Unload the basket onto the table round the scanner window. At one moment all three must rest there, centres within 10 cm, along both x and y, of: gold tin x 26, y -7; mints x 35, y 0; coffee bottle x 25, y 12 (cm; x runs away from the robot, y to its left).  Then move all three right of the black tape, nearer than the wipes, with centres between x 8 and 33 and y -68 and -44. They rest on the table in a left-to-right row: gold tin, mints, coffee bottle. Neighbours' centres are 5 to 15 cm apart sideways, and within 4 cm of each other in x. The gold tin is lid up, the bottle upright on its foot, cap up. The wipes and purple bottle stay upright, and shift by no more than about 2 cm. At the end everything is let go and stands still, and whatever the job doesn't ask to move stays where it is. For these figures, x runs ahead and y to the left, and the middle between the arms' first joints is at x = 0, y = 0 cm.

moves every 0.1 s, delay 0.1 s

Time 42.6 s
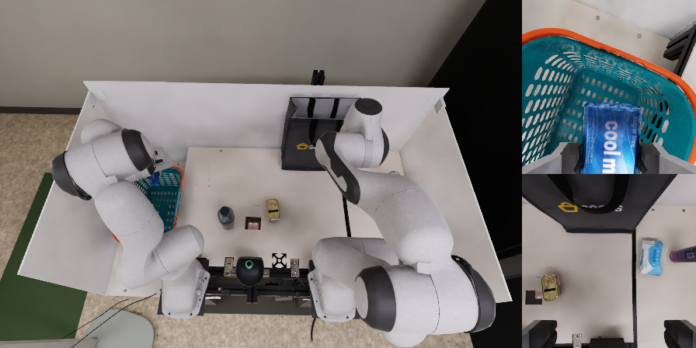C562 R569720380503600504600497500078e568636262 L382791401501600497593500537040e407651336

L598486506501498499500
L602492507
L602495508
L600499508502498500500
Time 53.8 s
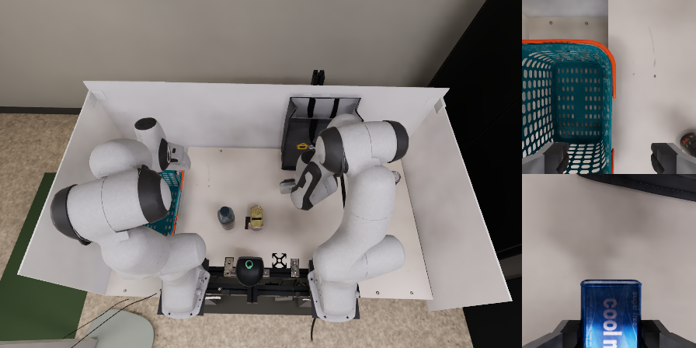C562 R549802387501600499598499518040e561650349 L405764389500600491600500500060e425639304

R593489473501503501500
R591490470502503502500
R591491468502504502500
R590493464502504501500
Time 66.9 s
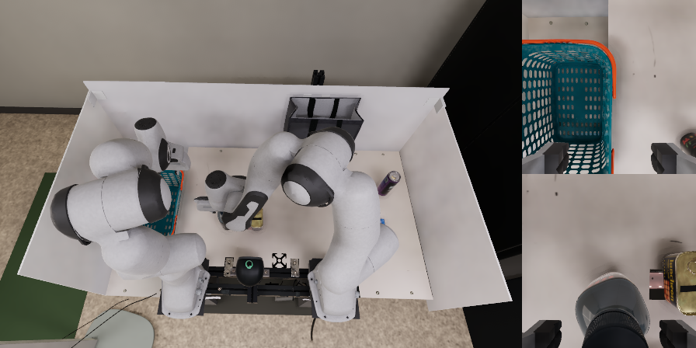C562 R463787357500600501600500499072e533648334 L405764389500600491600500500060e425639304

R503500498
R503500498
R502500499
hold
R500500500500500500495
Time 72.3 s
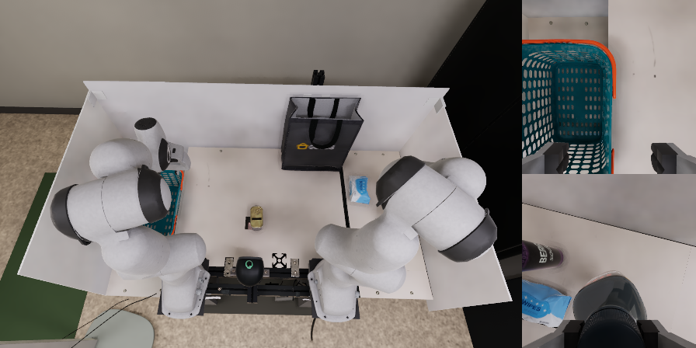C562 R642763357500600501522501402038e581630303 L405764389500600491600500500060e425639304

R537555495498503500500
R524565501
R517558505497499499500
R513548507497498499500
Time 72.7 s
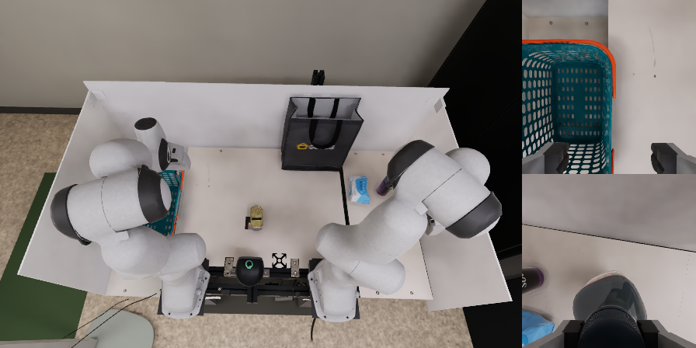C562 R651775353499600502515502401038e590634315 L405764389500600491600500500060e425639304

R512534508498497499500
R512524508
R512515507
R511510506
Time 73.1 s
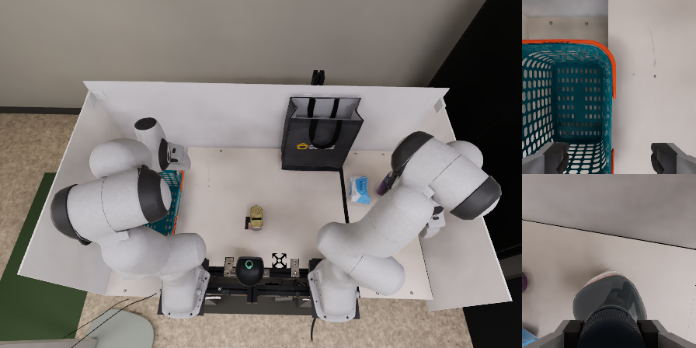C562 R651785353500600499516499401038e596639325 L405764389500600491600500500060e425639304

R510507505
R509506506
R508505505
R505505503
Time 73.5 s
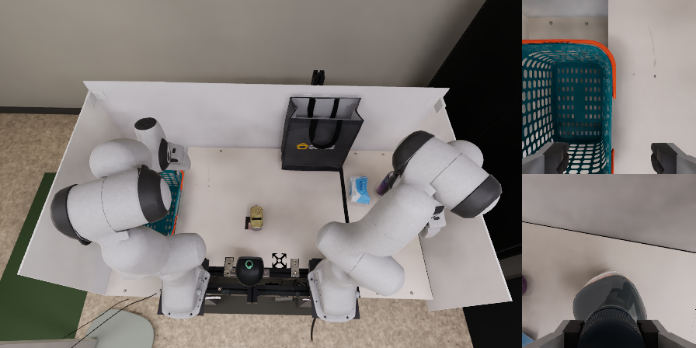C562 R653786354500600500517500401038e598641326 L405764389500600491600500500060e425639304

R503503502
R501502500
R499502499
R499502499
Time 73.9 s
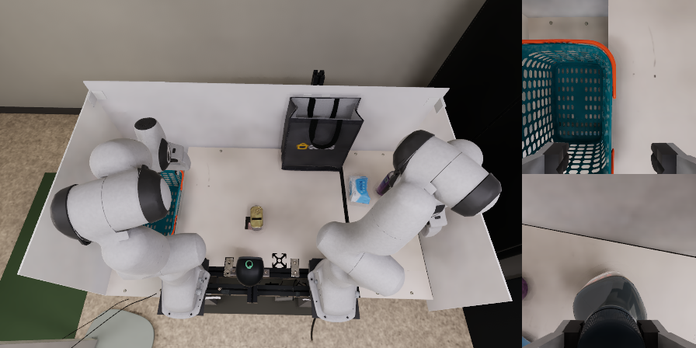C562 R654786355500600500518500402038e599641327 L405764389500600491600500500060e425639304

R499502499
R499502499
R499502499500501500529
R499502499500501500529
R499501499500500500520
hold
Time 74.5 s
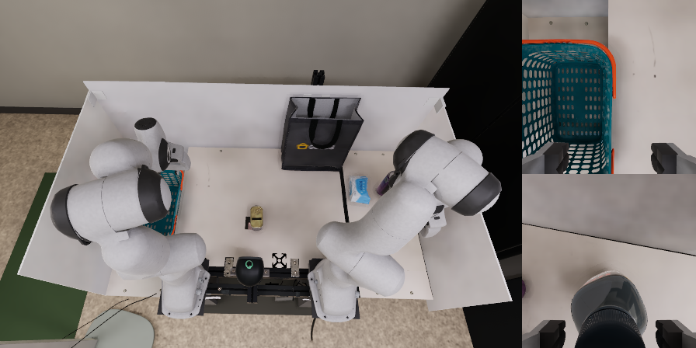C562 R654787354500600499517499402067e599642328 L405764389500600491600500500060e425639304

R501496501
R501495501
R500496501
R499496500
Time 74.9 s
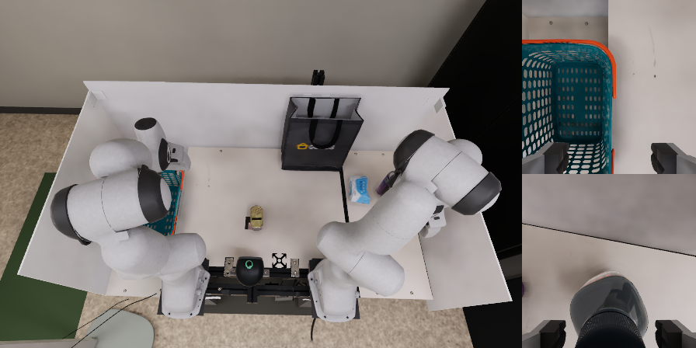C562 R654788354500600499517499402066e599642328 L405764389500600491600500500060e425639304

R499484500
R498472500
R492452502500499501500
R484436503499498502500
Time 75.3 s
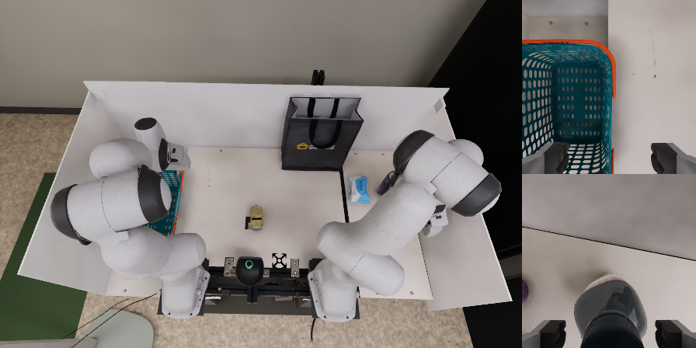C562 R656785355502600500519500402066e597640326 L405764389500600491600500500060e425639304

R461443513499495502512
R441455520499491503512
R419480528498486504508
R407499533497483504500
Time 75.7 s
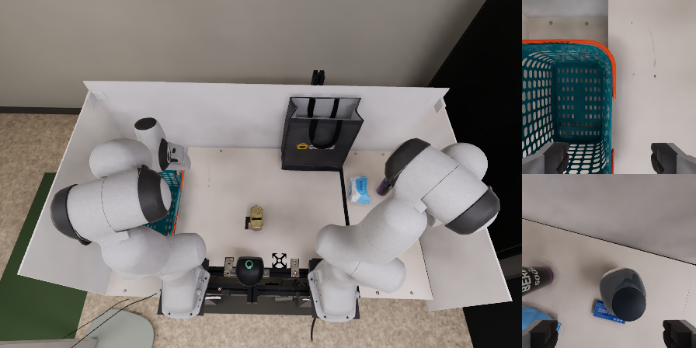C562 R649770361501600500527499404077e588634315 L405764389500600491600500500060e425639304

R402512536496481503500
R402517537495480503500
R405518536495480502500
R409519535496480501500
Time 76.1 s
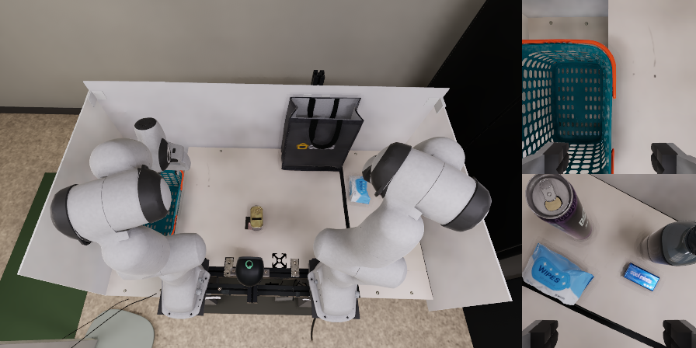C562 R622771373497600497547498412077e581632315 L405764389500600491600500500060e425639304

R412521530496480501500
R413523526496480502500
R413525519496480502500
R414526515496480502500
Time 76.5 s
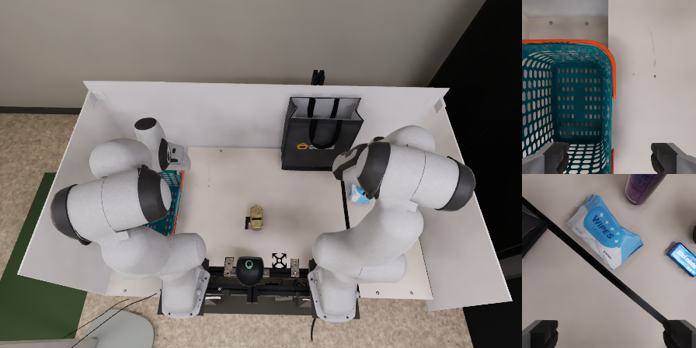C562 R594776383497600493567497426077e575633320 L405764389500600491600500500060e425639304

R414526508497480501500
R414527504497480501500
R413527495496481501500
R412528490496481502500
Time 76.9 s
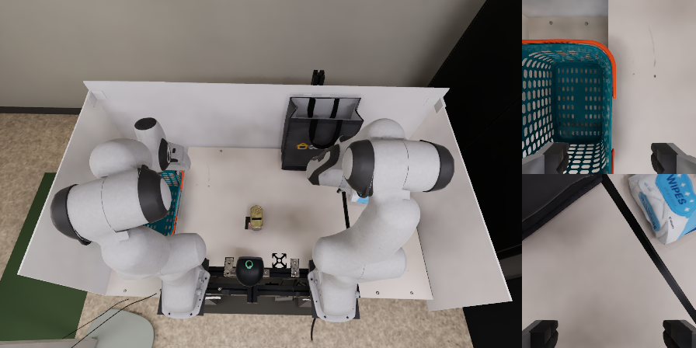C562 R568782385497599490583497444077e569635327 L405764389500600491600500500060e425639304

R412528482496481502500
R412529476496480502500
R412530468496480501500
R412530464496480501500
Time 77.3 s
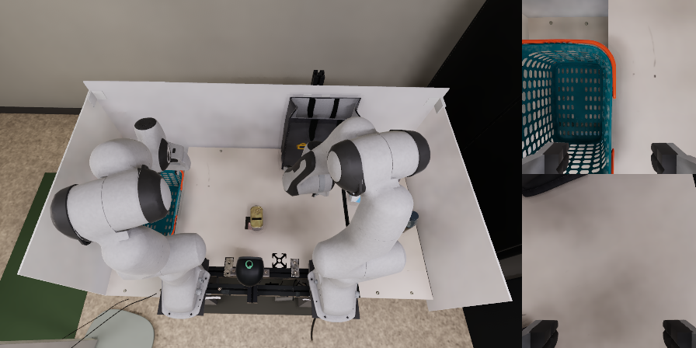C562 R542788380497599486594498466077e561639333 L405764389500600491600500500060e425639304

R411530461496480501500
R412530460497480501500
R417530463497481501500
R423529466497482500500
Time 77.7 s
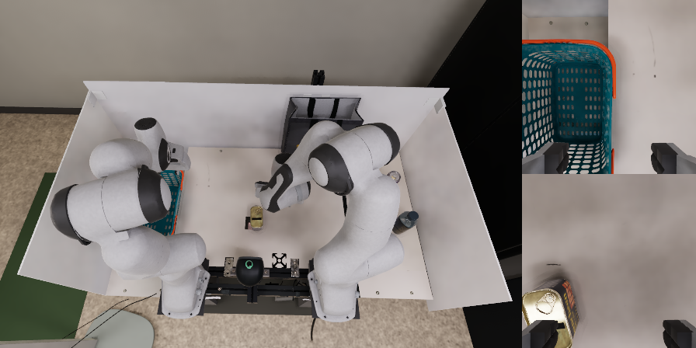C562 R515794368498598482599500488077e550643338 L405764389500600491600500500060e425639304

R442525475498487500500
R458521483498491499500
R478516491499496499500
R490512497
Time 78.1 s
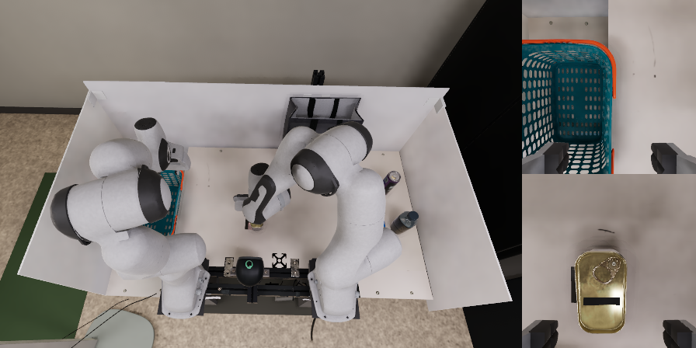C562 R497799360499598480600501504077e541648341 L405764389500600491600500500060e425639304

R497509499
R500507499
R500506499
R501506498
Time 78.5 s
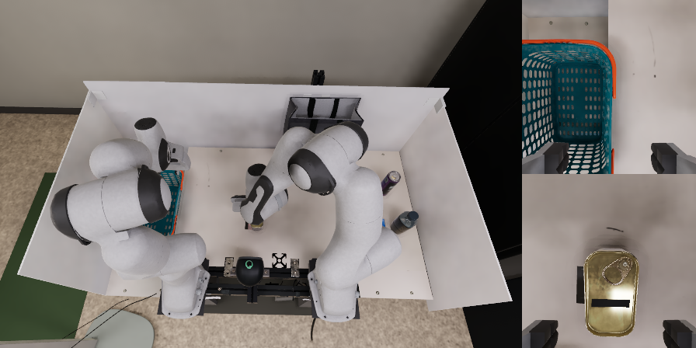C562 R495800360499598480600502505077e539650342 L405764389500600491600500500060e425639304

R501506499
R501505499
R500503500
hold
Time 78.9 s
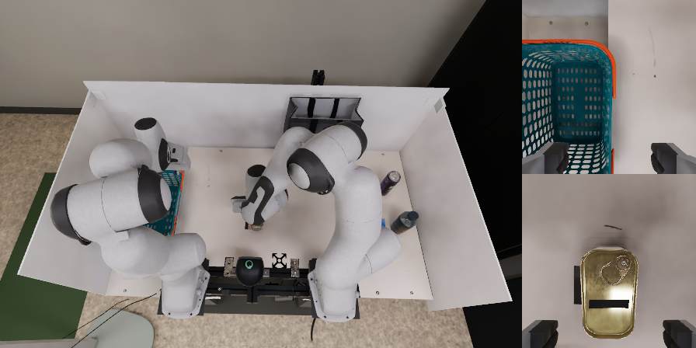C562 R496802359501598479600500504077e539651343 L405764389500600491600500500060e425639304

hold
hold
hold
hold
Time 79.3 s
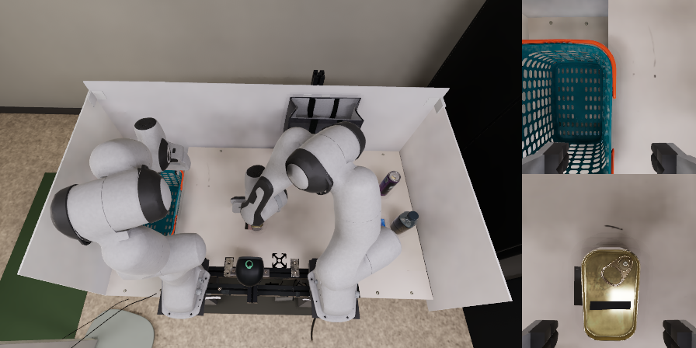C562 R495802359501598479600500504077e538651343 L405764389500600491600500500060e425639304

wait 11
R501509502
R501520504
R500531504
R499541503
R497543502
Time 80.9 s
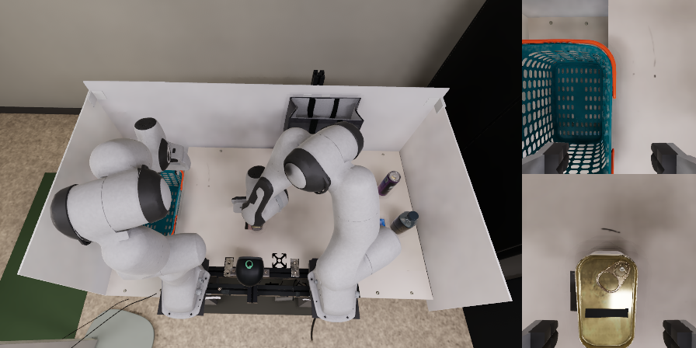C562 R496805360501598480600500503077e537653344 L405764389500600491600500500060e425639304

R496542502
R495531502
R495521503
R496512503
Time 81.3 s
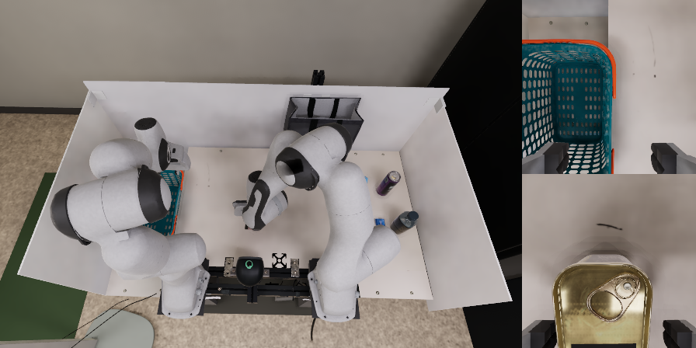C562 R497814360501598480600500503077e533660349 L405764389500600491600500500060e425639304

R496508503
R497506502
R498506501
R498506501
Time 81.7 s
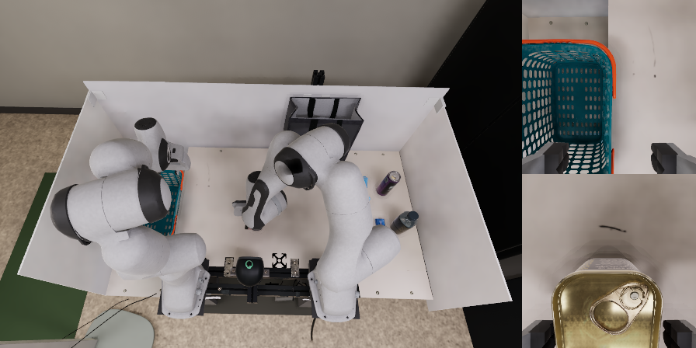C562 R496815361501598480600500503077e532662350 L405764389500600491600500500060e425639304

R499505500
R499503500500500500495
R500502500500500500495
R500500500500500500491
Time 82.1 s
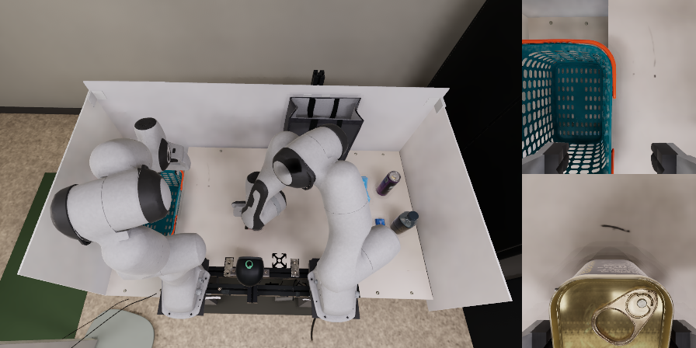C562 R496816361501598480600500504071e531663351 L405764389500600491600500500060e425639304

R500499500500500500491
R500498500500500500495
R500498500500500500491
R501499500500500500491
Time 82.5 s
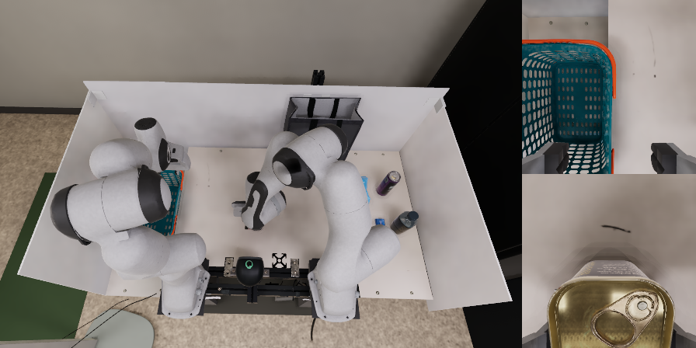C562 R495817361501598480600500504057e531663351 L405764389500600491600500500060e425639304

R501499500500500500491
R501499500500500500491
R501499500500500500495
R501499500500500500495
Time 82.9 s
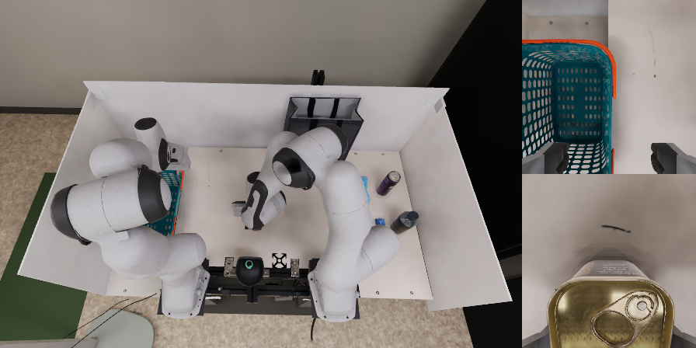C562 R495817361501598480600500504054e531663351 L405764389500600491600500500060e425639304

R501487500500500500495
R502475500500500500506
R512460505
R524447508
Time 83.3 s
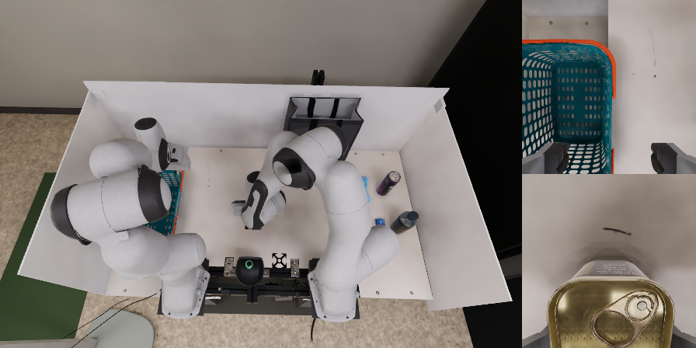C562 R495815362501598480600500504054e532662350 L405764389500600491600500500060e425639304

R550449515
R572455522
R591466527
R599474528498501500500
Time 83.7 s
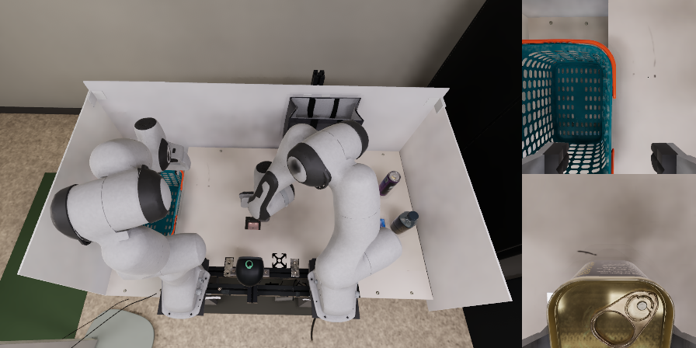C562 R507805368500598481600500503054e542653347 L405764389500600491600500500060e425639304

R600479525
R598481521
R595482512498500499500
R592482504
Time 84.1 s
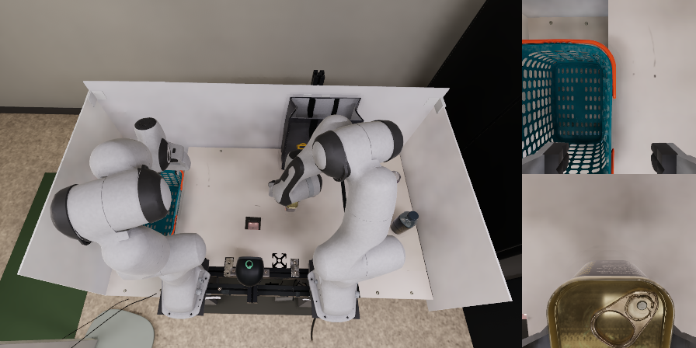C562 R536801378500598481600501501054e558648347 L405764389500600491600500500060e425639304

R590483492
R589484484
R589485472
R589486464499500500500
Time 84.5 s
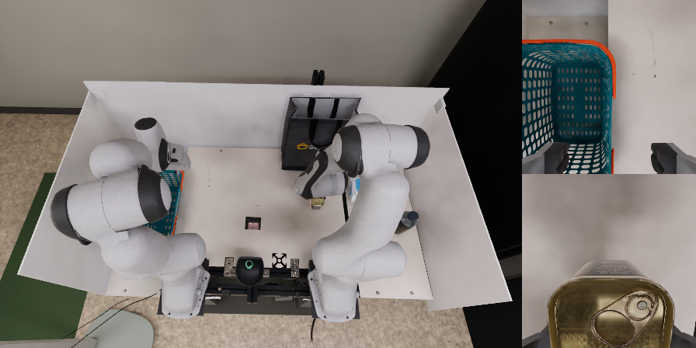C562 R564799379501598480600500501054e570645345 L405764389500600491600500500060e425639304

R588487456
R587488451
R584489449
R581490449
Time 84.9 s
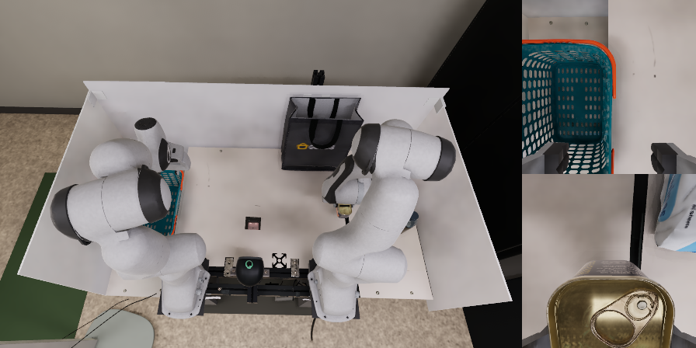C562 R592798368501598478600499500054e581643340 L405764389500600491600500500060e425639304

R565502458502500501500
R550515468
R527535480
R511554489
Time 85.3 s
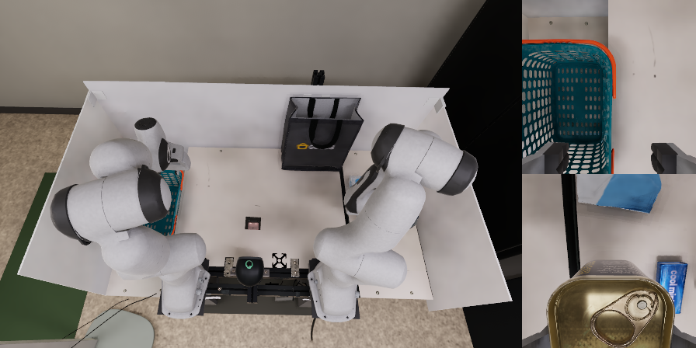C562 R613798356501598480600499499054e590644338 L405764389500600491600500500060e425639304

R503555496
R502550499
R501538502
R501528504
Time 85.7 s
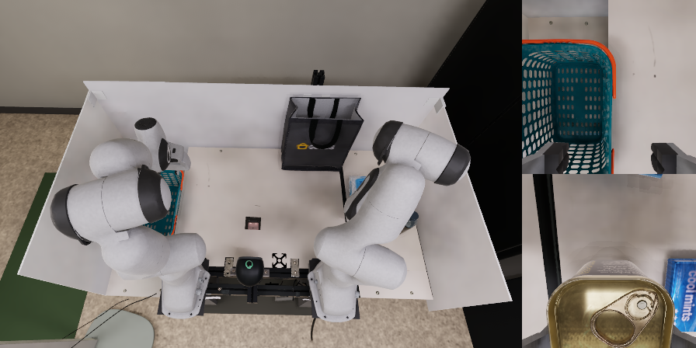C562 R615811353501598480600500500054e596654348 L405764389500600491600500500060e425639304

R500517505
R499509505
R498505504
R497502503
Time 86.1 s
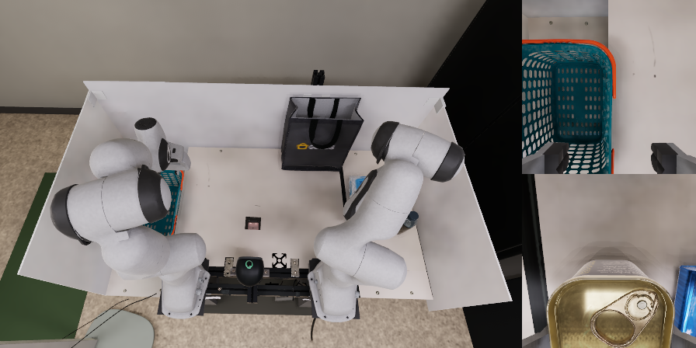C562 R616816353501598479600500502054e598660353 L405764389500600491600500500060e425639304

R497502503
R497502502
R497502502
R498502501
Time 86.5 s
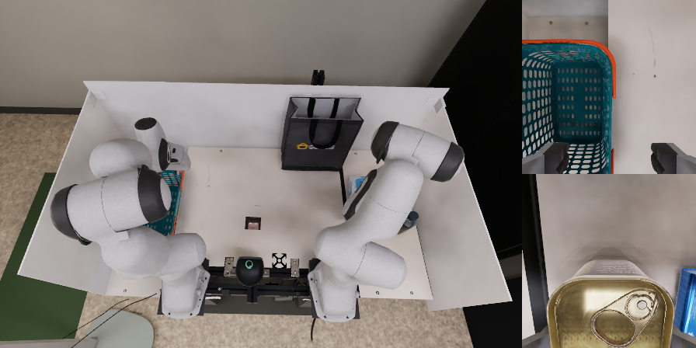C562 R615816354501598479600500502054e598660353 L405764389500600491600500500060e425639304

hold
hold
hold
hold
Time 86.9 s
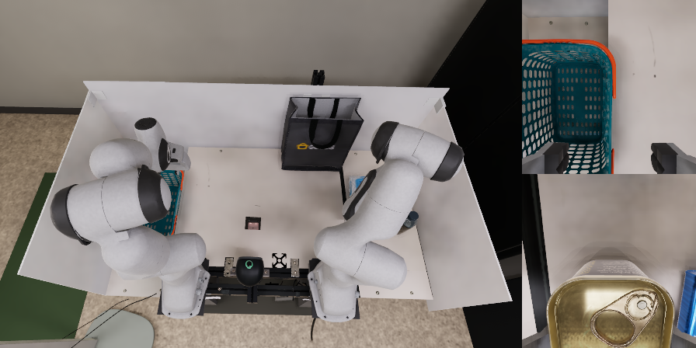C562 R615816354500598480600500501054e598661353 L405764389500600491600500500060e425639304

hold
hold
hold
R501500500500500500525
R501500500500500500525
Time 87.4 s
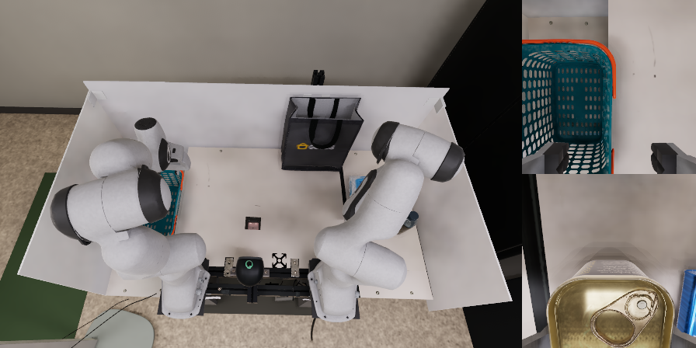C562 R615816354500598480600500500057e598661353 L405764389500600491600500500060e425639304

R501500500499500500517
hold
hold
hold
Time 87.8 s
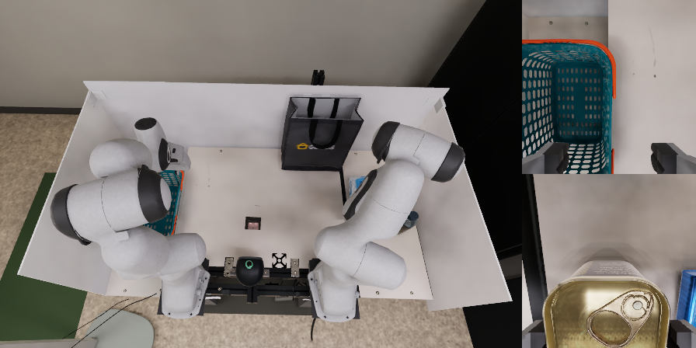C562 R615816354500598480600500500077e599661353 L405764389500600491600500500060e425639304

hold
hold
R499489499
R499478499
R500451501
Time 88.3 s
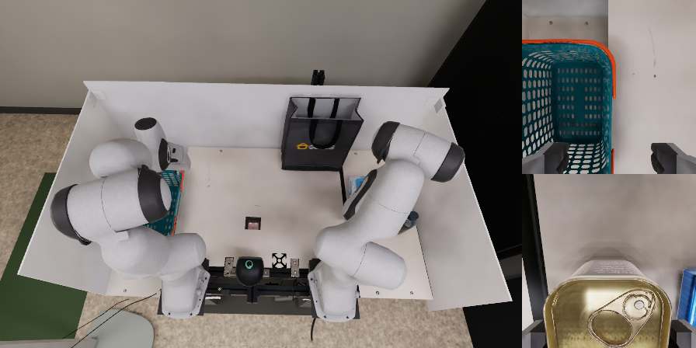C562 R615816354500598479600500500076e598659352 L405764389500600491600500500060e425639304

R499425501
R498402500
R496389497
R494383494503499501500
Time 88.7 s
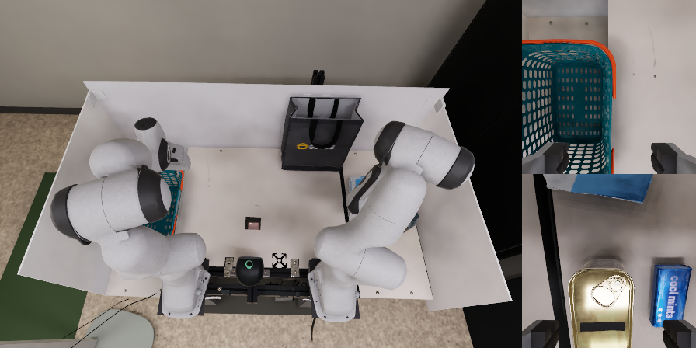C562 R617801357500597477600499499076e593647339 L405764389500600491600500500060e425639304

R492384491503499501500
R491394489504499501500
R490404488504499501500
R489428489504498501500
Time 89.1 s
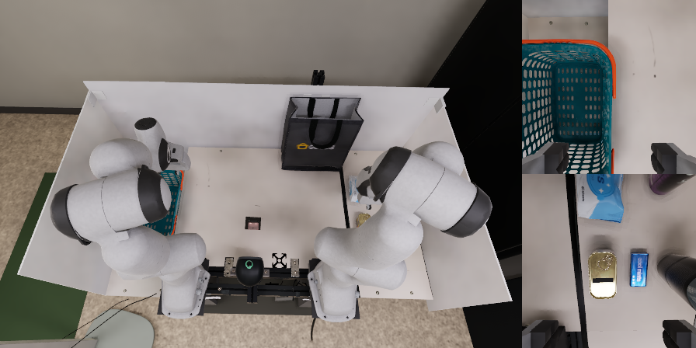C562 R618771358500597476600499498076e579631308 L405764389500600491600500500060e425639304

R489449489504498501500
R489472491503498501500
R490488492
R491497493
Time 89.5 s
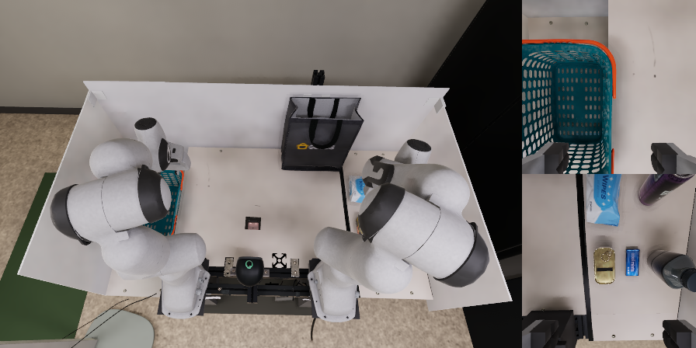C562 R617755357501598479600499498076e570629288 L405764389500600491600500500060e425639304

R492500494
R493500495
R494499496
R496498498
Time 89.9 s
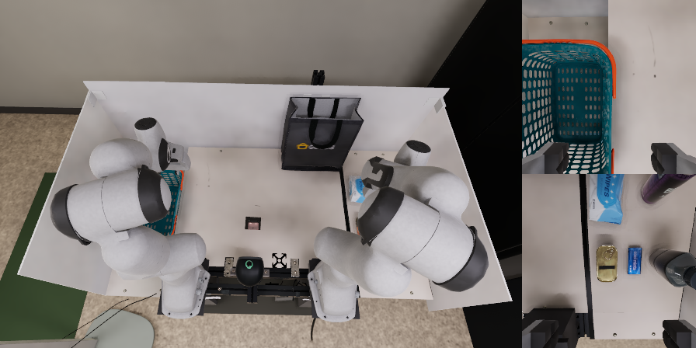C562 R616755356500598479600500499076e569629287 L405764389500600491600500500060e425639304

R498498499
hold
hold
hold
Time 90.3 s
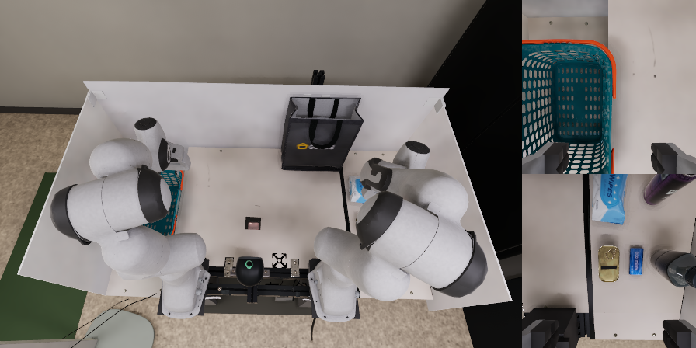C562 R615754355500598480600500500076e569630285 L405764389500600491600500500060e425639304

hold
hold
hold
hold
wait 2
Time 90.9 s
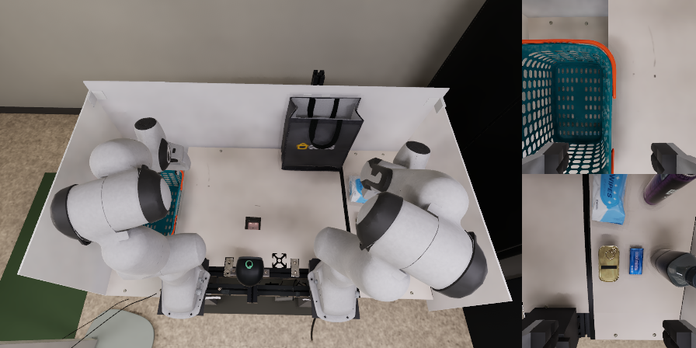C562 R615754355500598480600500500076e569630284 L405764389500600491600500500060e425639304

hold
hold
hold
hold
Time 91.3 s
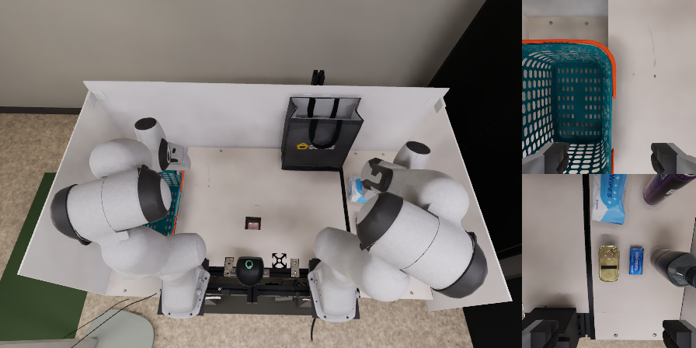C562 R615754355500598480600500500076e569630284 L405764389500600491600500500060e425639304

hold
hold
hold
hold
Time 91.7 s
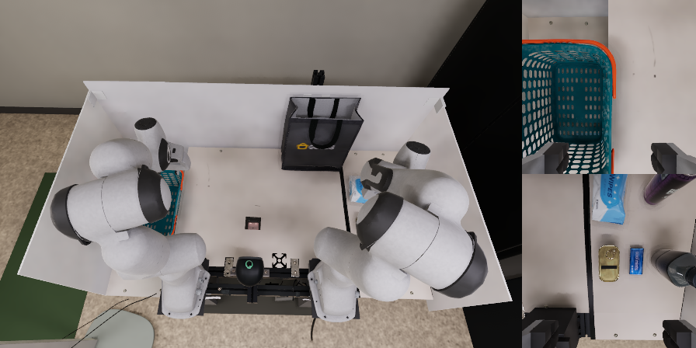C562 R615754355500598480600500500076e569630284 L405764389500600491600500500060e425639304

done
